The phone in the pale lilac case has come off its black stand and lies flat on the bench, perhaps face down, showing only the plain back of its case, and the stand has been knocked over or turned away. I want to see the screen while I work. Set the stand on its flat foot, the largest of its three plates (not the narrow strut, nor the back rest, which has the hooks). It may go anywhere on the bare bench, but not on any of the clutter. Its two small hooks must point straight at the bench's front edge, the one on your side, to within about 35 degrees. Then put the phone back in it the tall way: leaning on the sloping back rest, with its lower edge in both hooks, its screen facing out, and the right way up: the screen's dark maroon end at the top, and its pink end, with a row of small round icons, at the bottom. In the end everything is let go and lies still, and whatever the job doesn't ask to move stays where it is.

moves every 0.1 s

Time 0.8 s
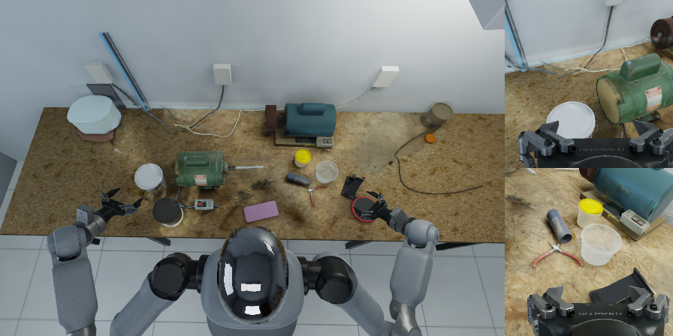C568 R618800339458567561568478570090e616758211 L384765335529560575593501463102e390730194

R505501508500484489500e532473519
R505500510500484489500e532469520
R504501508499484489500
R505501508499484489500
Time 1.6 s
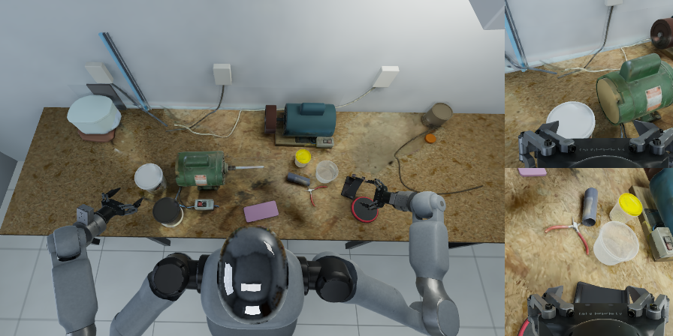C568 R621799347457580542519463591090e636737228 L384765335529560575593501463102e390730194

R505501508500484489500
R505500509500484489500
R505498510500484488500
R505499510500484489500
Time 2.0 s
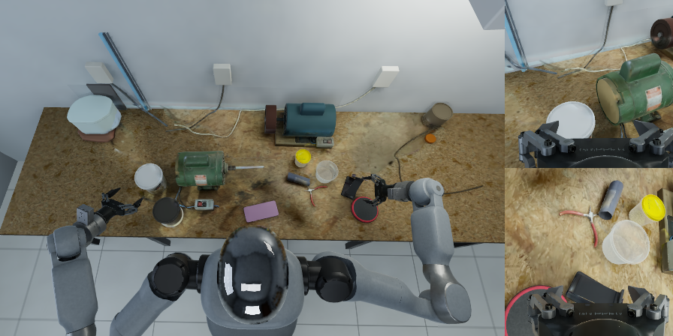C568 R622799350462587532492463592090e641728238 L384765335529560575593501463102e390730194

R504498510500484489500
R506499510500484489500
R505498510501484489500
R505499510501484488500
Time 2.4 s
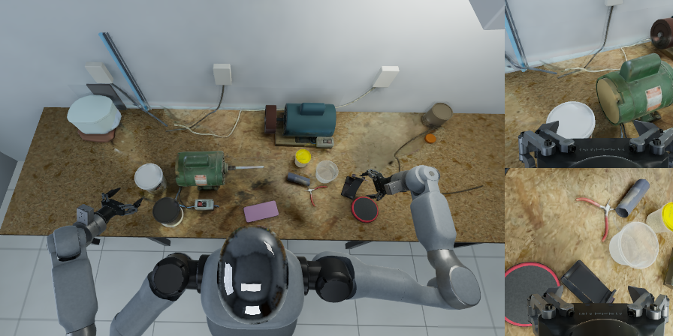C568 R624799353469592524465465587090e643719247 L384765335529560575593501463102e390730194

R504499509500484489500
R504499509500484489500
R505500509500484489500
R504500508500484489500
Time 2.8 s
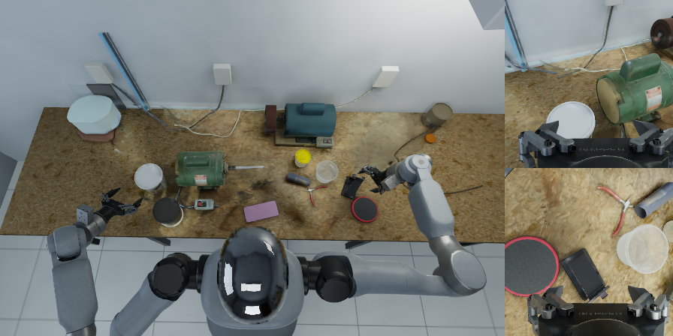C568 R626798357479596519440472575090e644711256 L384765335529560575593501463102e390730194

R505500508500484489500
R504501509500484489500
R503501509500484489500
R503501508500484489500
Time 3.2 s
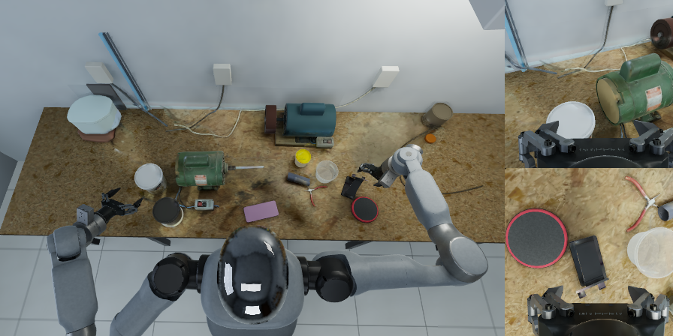C568 R628798361491598516421483559090e644704263 L384765335529560575593501463102e390730194

R500501504500490494500
R499500504500491495500
R502500505500490493500
R501498506500490493500
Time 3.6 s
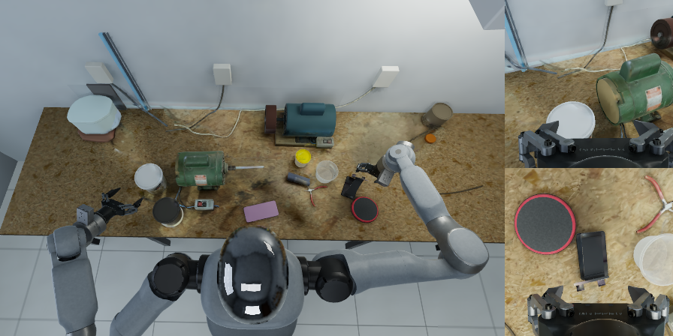C568 R629799363497599515414490549090e643699267 L384765335529560575593501463102e390730194

R503498505500490493500
R504499504500490493500e489468516
R504499504500490493500
R503499503500493494500
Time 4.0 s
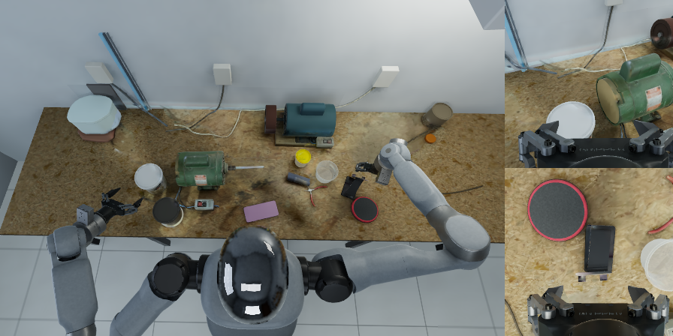C568 R630798365505599516406499535090e639687273 L384765335529560575593501463102e390730194

R500500501499497498500e495489507
Re496492505
hold
R501499501
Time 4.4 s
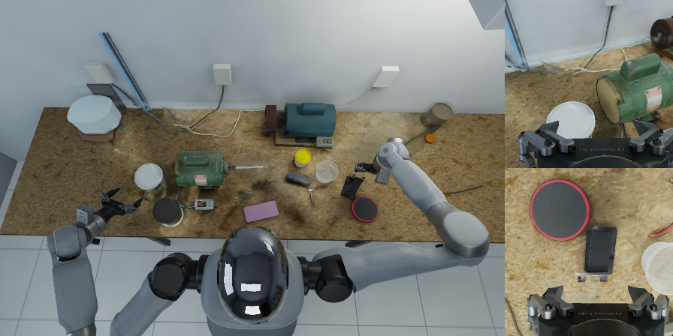C568 R630798365505599515406500534090e638685275 L384765335529560575593501463102e390730194

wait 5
R501510502
R502520505
R503528503
R503529503500499499500e491494522
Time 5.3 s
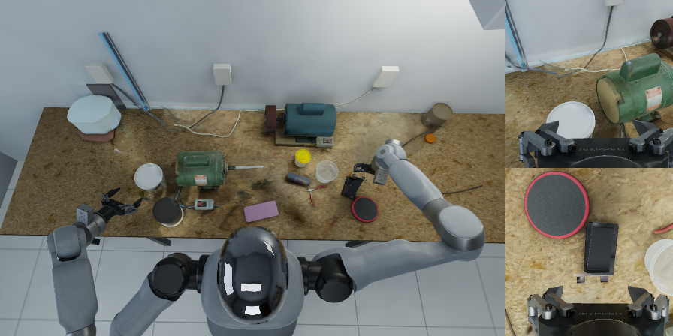C568 R630806368505599516406499534090e637686279 L384765335529560575593501463102e390730194

R502518501e490488518
R503515498
R502516501
R502519500
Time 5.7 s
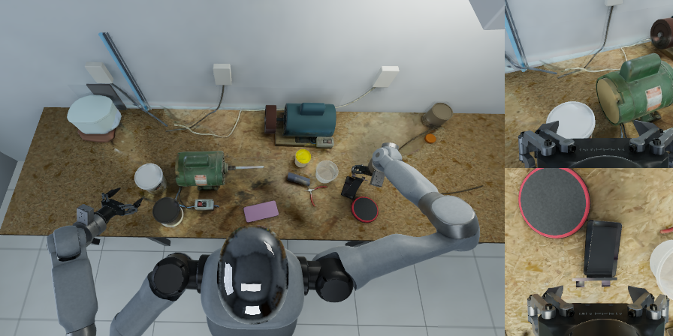C568 R631812368505599516406500533090e634684285 L384765335529560575593501463102e390730194

R501511500e491493515
R501509500e489490516
R502508500
R502509499
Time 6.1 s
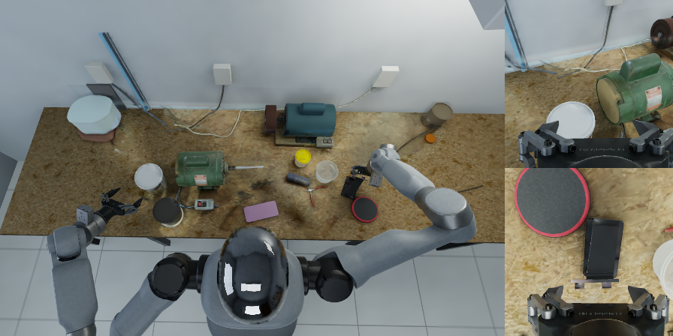C568 R631815369506599516406500533090e631682290 L384765335529560575593501463102e390730194

R501509498
R501508500e492495512
R500507500e490493514
R502507498
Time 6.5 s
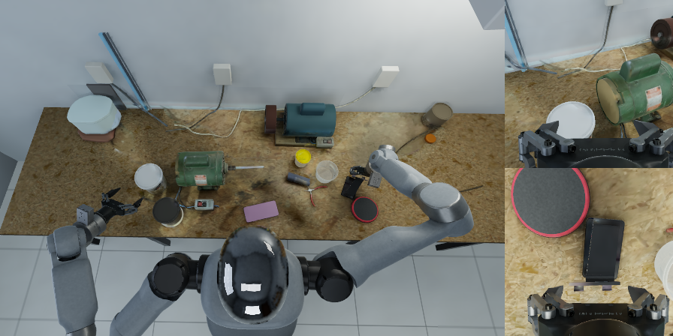C568 R631818370506599516406500533090e629681293 L384765335529560575593501463102e390730194

R501507498
R501505498
R500503499e497498505
Re497498504
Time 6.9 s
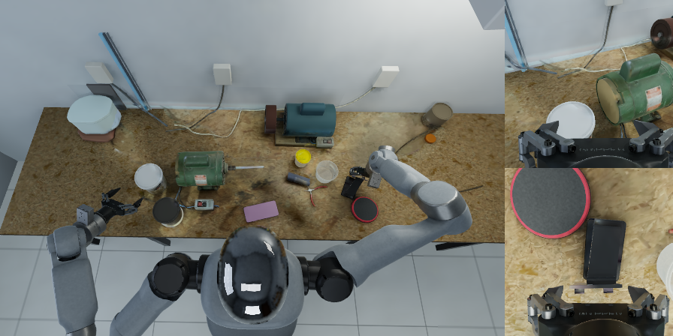C568 R631819369505599516406500533090e629681295 L384765335529560575593501463102e390730194

hold
R500501498
R500501498
hold
R500501499499500500460
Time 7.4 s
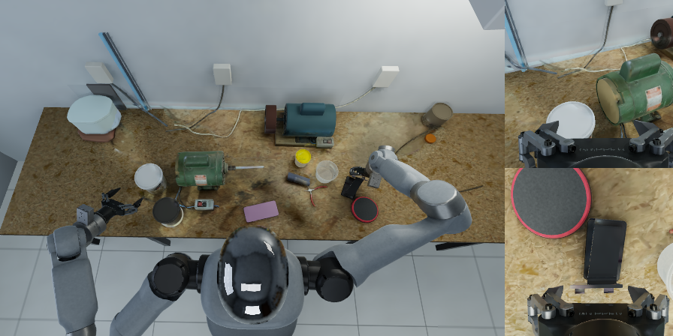C568 R631819369506599515406500533086e628680295 L384765335529560575593501463102e390730194

R500501499499500500460
R500500500500500500470
R500500501500500500489
R500500501500500500489
R500500501500500500489
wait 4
R502483500500504500490
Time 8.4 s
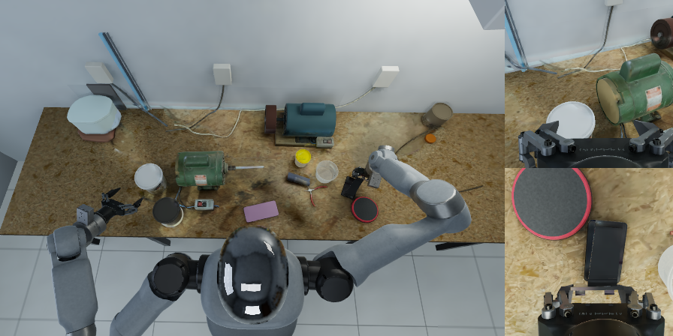C568 R632819369506599514406501534062e628680295 L384765335529560575593501463102e390730194

R503466500500508500490
R505465503501513500490
R506475501501516500490
R507489498500518500490
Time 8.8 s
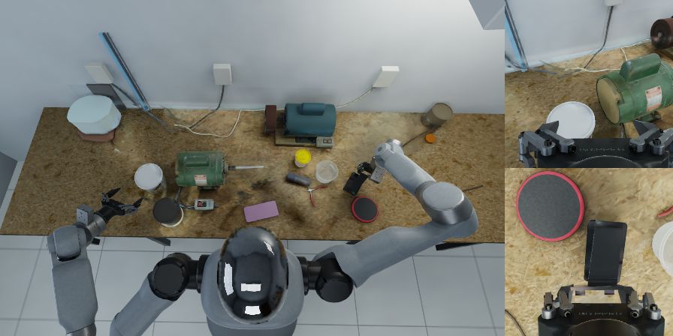C568 R634808369508599513415500553062e627675292 L384765335529560575593501463102e390730194

R506495500500518500490e493492505
R508499500500518499490e494495507
R509500498500518499490
R507502497500518500490
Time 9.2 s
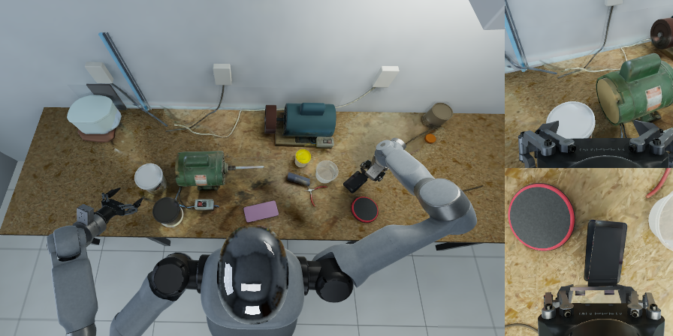C568 R636808368512599511432500574062e626674294 L384765335529560575593501463102e390730194

R506501498500518500490
R506501499500518500490
R505501499500518500490
R505501499500518500490
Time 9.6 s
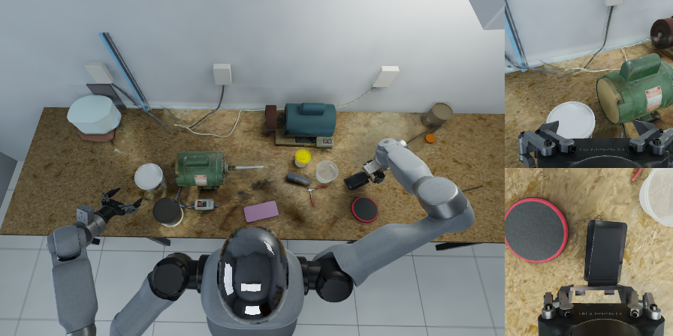C568 R638808367514599507455500589062e625675295 L384765335529560575593501463102e390730194

R505501499500518500490
R505501499500518499490
R504501499500519499490
R502501499500518500490e503508502
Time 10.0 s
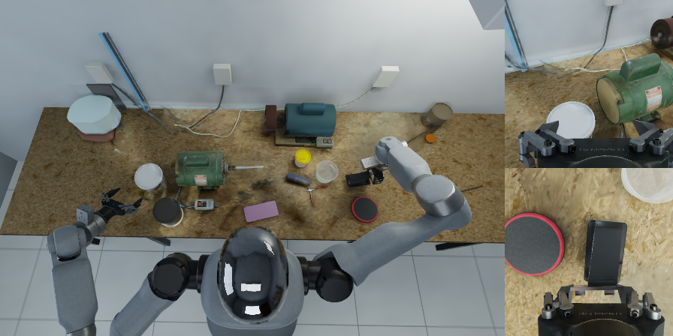C568 R640809367516599503481500598062e625676297 L384765335529560575593501463102e390730194

R503501499500518500490e504509501
R502502499500519501490
R502502499500519500490
R502501500500518500490
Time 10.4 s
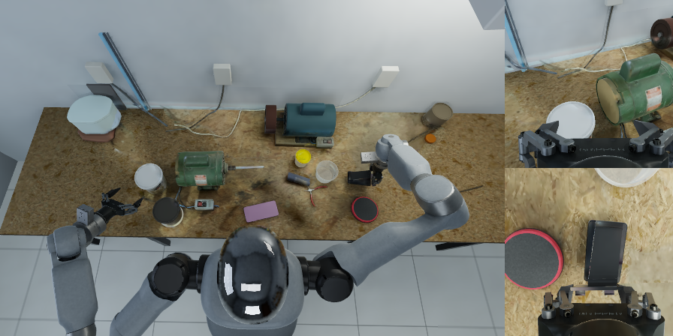C568 R640809366516599498508500600062e626679298 L384765335529560575593501463102e390730194

R501501500500518500490
R501501501500518500490
R500501500500518500490
R501501500500519500490
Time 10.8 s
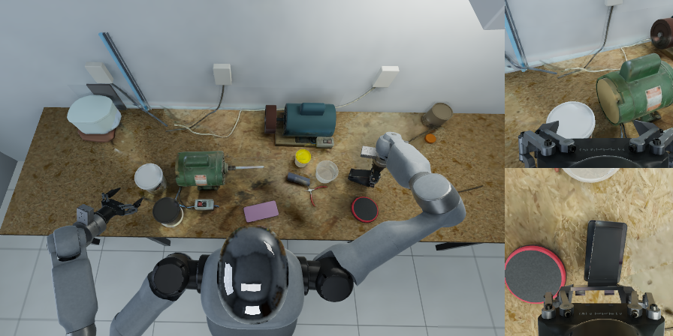C568 R640810366515599494535500594062e626681300 L384765335529560575593501463102e390730194

R500501501500519500490
R500501501500518500490
R500501502500518500490
R500501502500518500490
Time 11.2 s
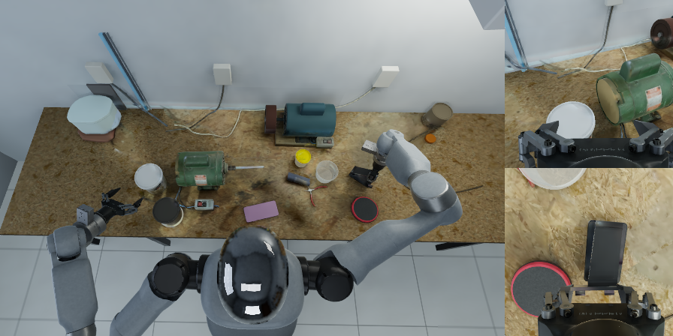C568 R640810366513599490556501583062e626683301 L384765335529560575593501463102e390730194

R500501502500518500490
R499501503501518500490
R499502504501519500490e492498510
R499502503500519500490e484492517
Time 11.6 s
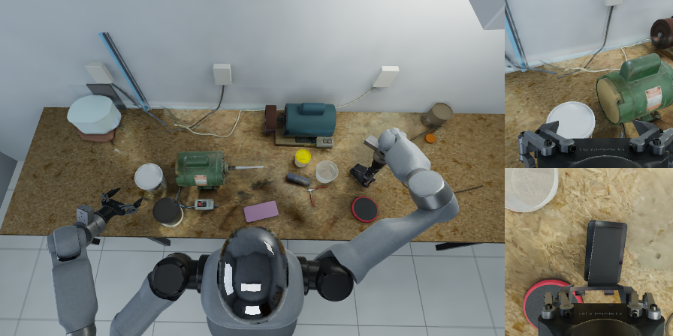C568 R638811367508599488579501561062e624684304 L384765335529560575593501463102e390730194

R504500502499518498490
R504500503499518498490
R504501502499518498490
R505501503500518498490
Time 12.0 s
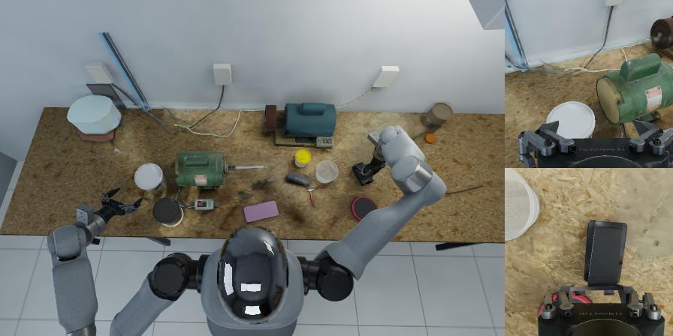C568 R637812369504599486593502537062e614680314 L384765335529560575593501463102e390730194

R506502502499518498490
R506504501499512498490e472500523
R506505500499506498490
R505506499499504498490
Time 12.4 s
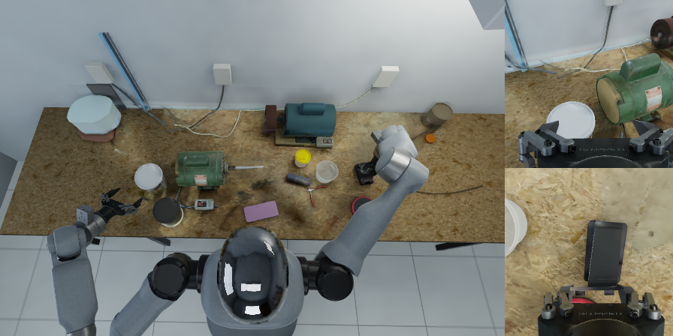C568 R638814370503599484598501522062e605680322 L384765335529560575593501463102e390730194

R503506500500505499490e488504510
R501505501500505500490e485504512
R503504500500504499490
R503503500
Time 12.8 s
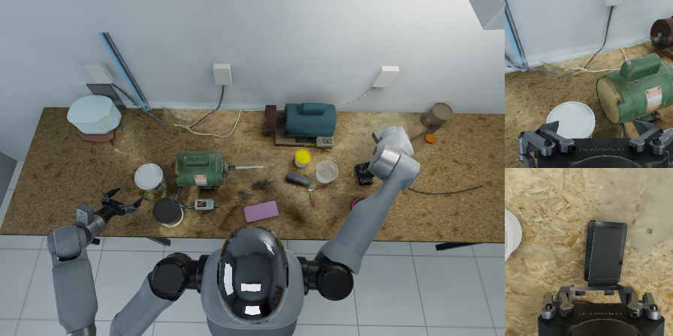C568 R638816370502599484599501516062e601681325 L384765335529560575593501463102e390730194

Re495501503
Re495501503
hold
hold
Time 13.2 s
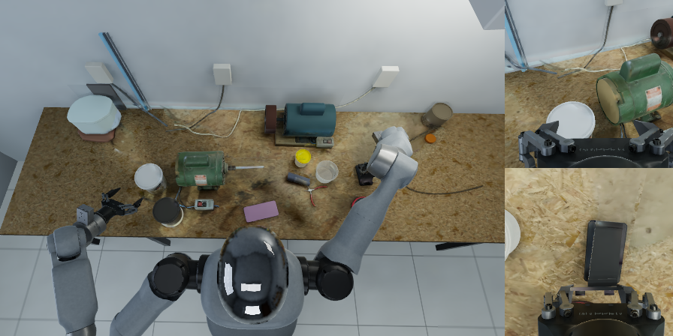C568 R638816370502599484599500515062e600682326 L384765335529560575593501463102e390730194

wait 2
R500501500
R500503500
R500504500e486505510
R500504500e481506513
R503504499
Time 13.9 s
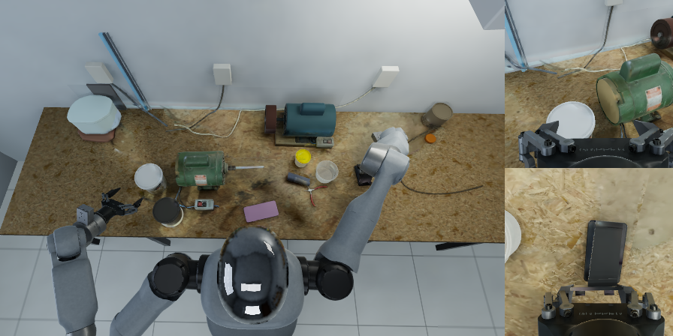C568 R638817370502599485599501515062e596683329 L384765335529560575593501463102e390730194

R503504499
R502504500e487508509
R501504501e484508511
R503504499
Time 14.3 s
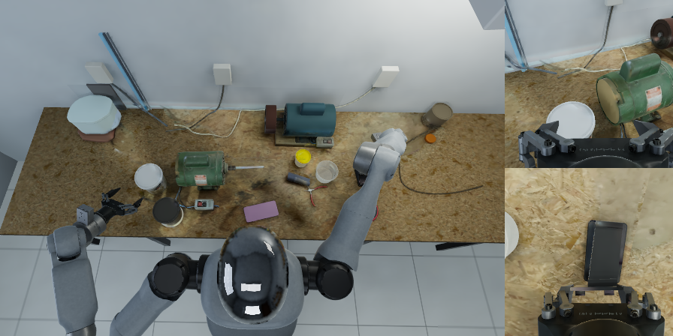C568 R638819370502599485599501515062e592685332 L384765335529560575593501463102e390730194

R502504499
R500500500
hold
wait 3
R500500500500500500540
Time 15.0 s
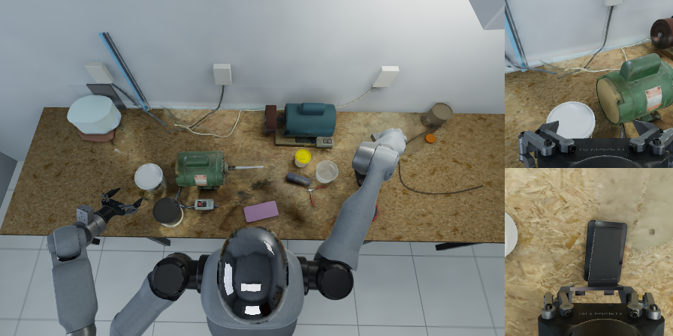C568 R638819370502599484599500516065e592685332 L384765335529560575593501463102e390730194

R500500500500500500540
R500500500500500500533
R500500500500500500514
hold
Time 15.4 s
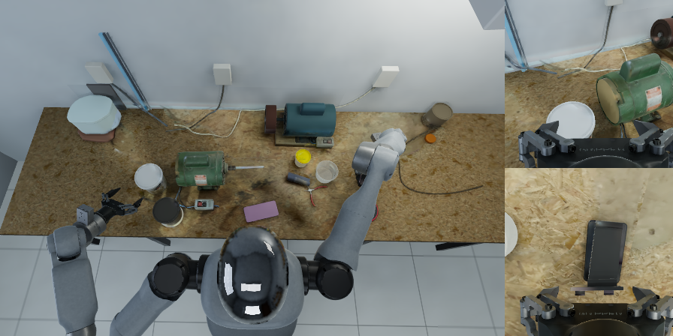C568 R638819370502599484599500516101e591685332 L384765335529560575593501463102e390730194

hold
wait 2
R500486502 L510504500501504499500
R499471504 L519509499502508499500
R500463508 L522512499502509499500e496482499
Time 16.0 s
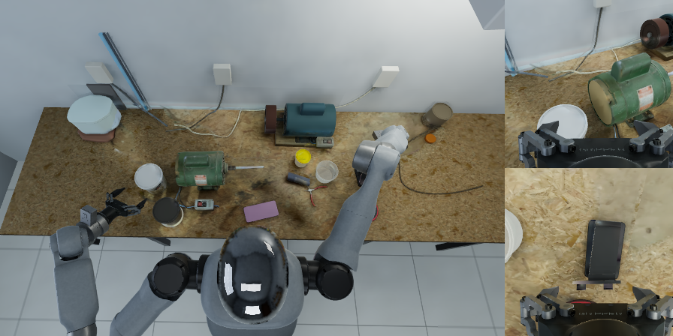C568 R638813371502599484599501515101e590681331 L389766335535558574590501457102e390730194

R493464505503498503500e487475494 L524512499502510498500e494479500
R486466500505496506500e489470490 L527515498501511498500
R489474497504497504500 L521512498500508498500
R483483494507496507500 L523512499500509498500
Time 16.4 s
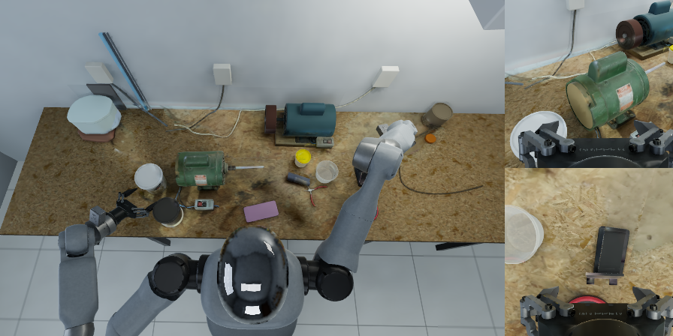C568 R633801372496600491598506521101e588671327 L399771335546556569583500445102e387725195

R474490490510493510500 L529514499501511498500
R470491486510492512500 L533517498501512498500
R468491486510492513500 L533516498500512498500
R468491487510492513500 L534516499500512498500
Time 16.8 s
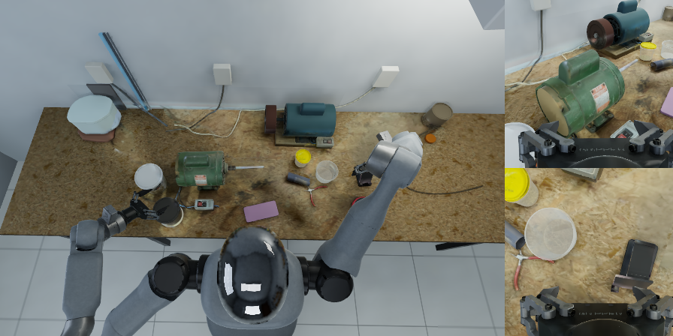C568 R622797368481598505593516534101e592662318 L412777334558554561573499432102e383725199

R468491487510493513500 L534516499499512499500
R468491488511493513500 L534516498498512499500
R468490488511492513500e527488469 L534515498498512499500
R469490487511492512500e528492469 L535516498498511500500
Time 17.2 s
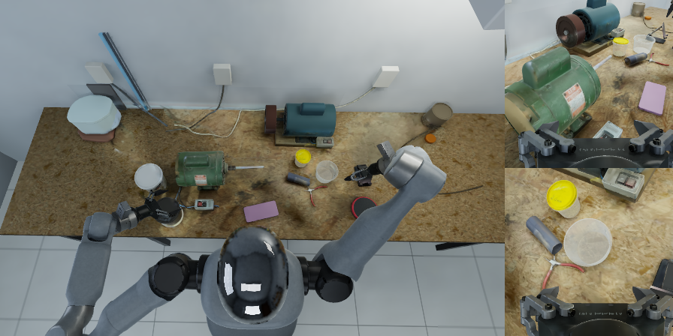C568 R610794363464592516584525547101e600657308 L425784333568554550561496421102e377724207

R468490490511492513500 L535516498498510501500
R468490489511492513500 L536515498497510501500
R469490488511492512500 L535515498496510501500
R469490488510492512500 L535516498496509502500
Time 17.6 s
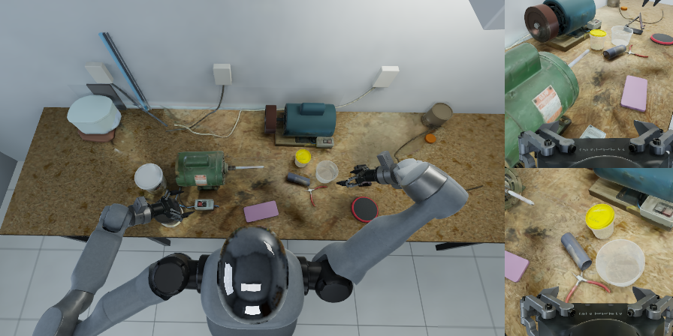C568 R599790360449582525575529560101e608656299 L437789333572557539551494415102e371723216

R469490488510492513500e527508476 L534516498496509503500
R469491488511492513500e529512475 L535515497496509504500
R468489490511492513500 L534515497496508504500
R468489489511492512500 L535515496496508505500
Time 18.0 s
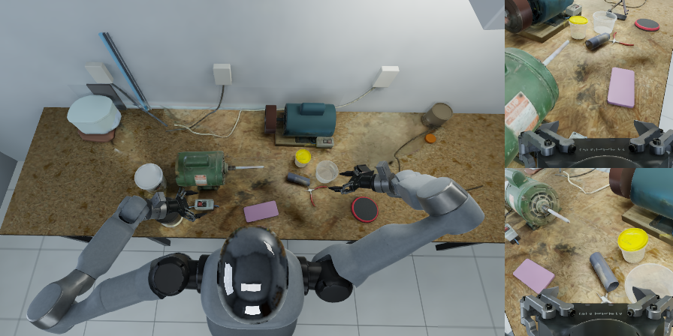C568 R586786355431566529560530574101e619661290 L451797332572564527541491409102e364720233

R469489490511492512500 L535515496496507506500
R469490488511492513500e529524477 L536515497496507506500
R470490489511492513500e532530473 L535515496496507507500
R469488491511492513500 L534516496496506508500
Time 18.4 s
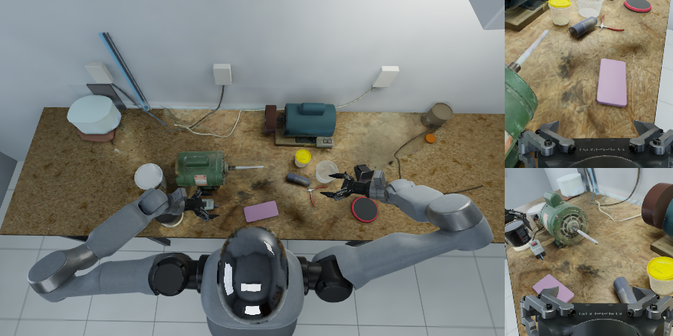C568 R574782350418549530546527585101e629670282 L465803332567572517534490407102e360715255

R469488491512491513500 L534515495496506508500
R469490489511491512500e529542473 L534516494497506509500
R471492488510492512500e531551466 L533516495498505511500
R470486493512493514500 L534516494498505511500
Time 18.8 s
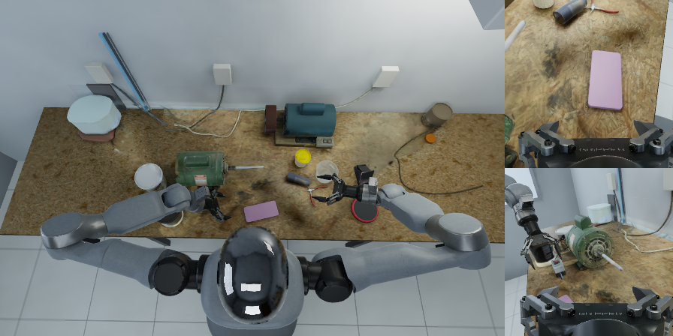C568 R562778346408530525531519593101e638686273 L478810331557581511530491405102e364708284

R470487491512492513500 L534515496499506511500
R474492490510493511500e513545485 L530514497500505511500
R479494492508494509500e509538489 L525512498500503510500e538485562
R484494495507496508500 L520510499500502508500e538481551
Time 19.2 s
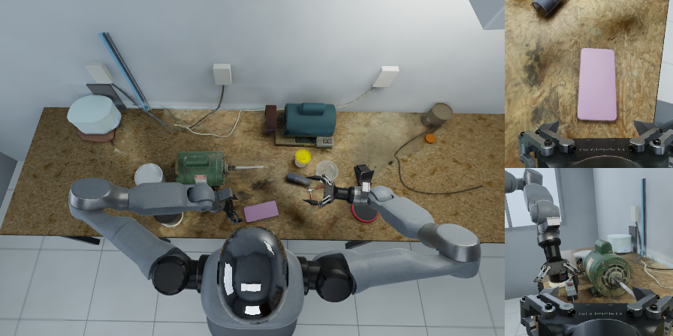C568 R551775342403512518520509598101e642700270 L490815329545589507526494404102e377704310

R491497497504497504500 L510506501501502505500
R493499496502498503500e501511501 L507505501501501504500
R492498497503498504500e502514499 L508506501501501504500e526485524
R492498496504498504500 L511505500501502504500e531480527
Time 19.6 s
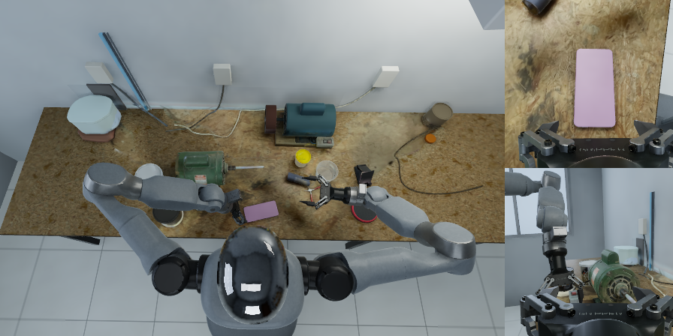C568 R548773341401506515516505599101e643704272 L494817329540591507524497403102e388699320

R494499497503498503500 L506504503501501504500
R495499498502498502500 L505504502500500503500
R496500499e502511496 L504503502e522483514
R497500499502499501500e503514492 L505502501501500502500e526478514
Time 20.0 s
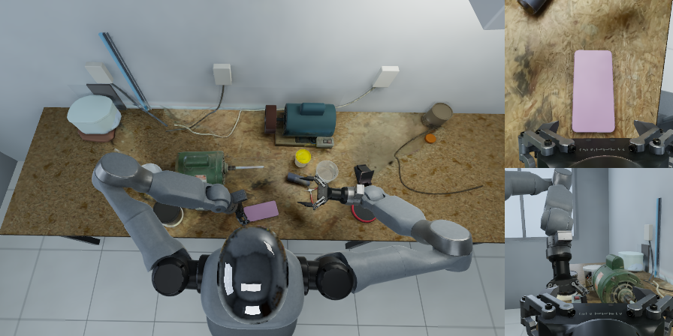C568 R545773340401503513513503599101e642706274 L497818329537593507524498403102e396694327

R498498499502499502500 L502503502501501503500
R497499498502498502500 L503503501500501503500
R497499499 L503502502e523483509
Re501507495 L503501501e519484507
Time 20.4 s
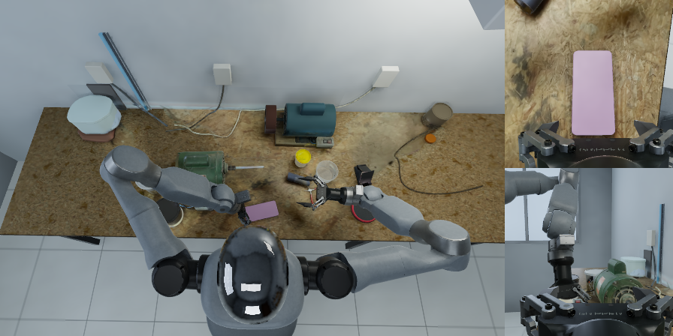C568 R544772339401501512512501599101e642708274 L498819329535594507523499403102e404689330

Re502507493 L498501502
L498501501
hold
hold
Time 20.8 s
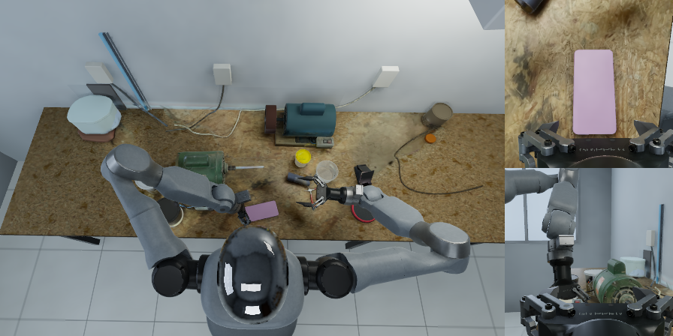C568 R544772340401501512512501599101e643709272 L498819329534594508523499403102e406687331

hold
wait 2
L507507502
L514514504
L517518504e530506517
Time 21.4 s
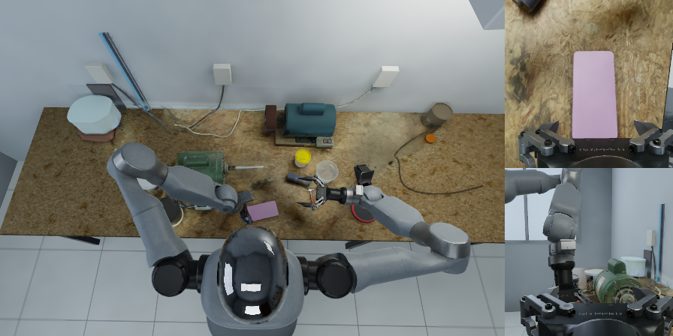C568 R544772339401501512512501599101e643709272 L501823330534594507523499403102e410689333

L517518505e531504516
L508511504
L505512503
L505513502
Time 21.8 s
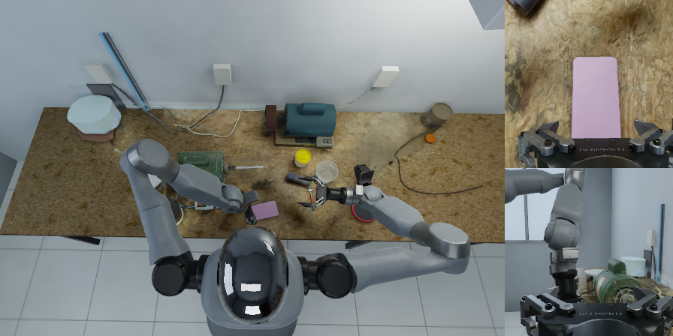C568 R544772339401501512512501599101e643709272 L505828331534594507523499403102e418691337

L506514501
L504508502e512502505
L503507501e511501504
L502507501
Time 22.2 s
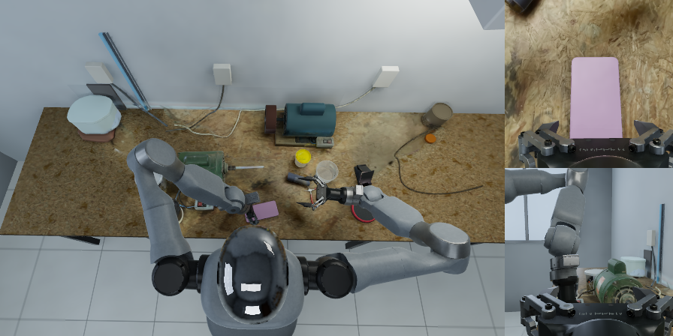C568 R544772339401501512512501599101e643709272 L507831331534594508523499403102e421693339

L502508501
L502507500
L501506501
L502505500
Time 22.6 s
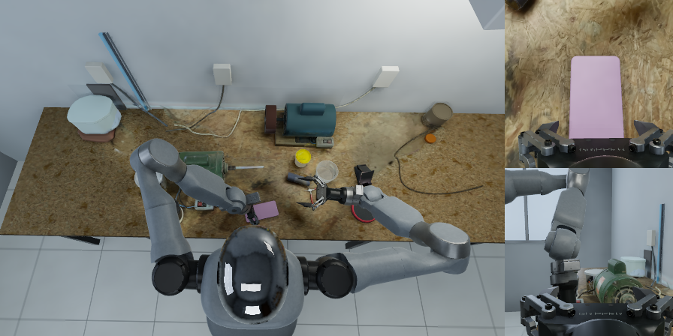C568 R544772339401501512512501599101e643709272 L508834332534594507523499403102e423695340

L502505500
L502505500
L501504501
L501502500
